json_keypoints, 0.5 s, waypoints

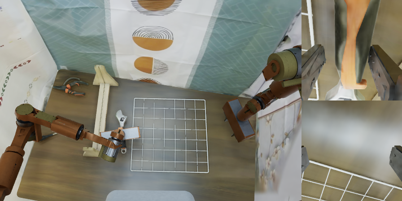R 385 -343 106, 0 -1 -100, -94 -34 0, 63. L 359 126 58, 24 5 -97, -16 99 1, 32. Camera 97 -3 1206, 35 0 -94, 1 -100 0
{"right": {"points": [384.9, -341.7, 225.7, 423.9, -328.7, 105.6, 346.2, -356.5, 105.7]}, "left": {"points": [331.0, 120.8, 174.2, 355.0, 152.0, 57.9, 363.6, 100.5, 57.6]}}

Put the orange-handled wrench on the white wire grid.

{"right": {"points": [384.8, -337.7, 225.0, 423.3, -323.9, 105.0, 346.5, -352.0, 105.0]}, "left": {"points": [348.4, -11.9, 179.8, 379.0, -13.3, 63.4, 371.1, -31.7, 63.2]}}
